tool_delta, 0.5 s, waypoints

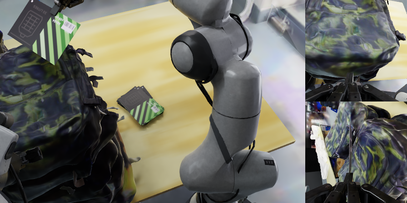R -280 548 725, -57 51 -64, 26 86 44, 2. L -284 628 300, 2 83 56, 94 -21 27, 0. Camera 1252, 0 81 59, 100 0 0

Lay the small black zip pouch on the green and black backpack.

R481481588495504509498 L500500500500500500501
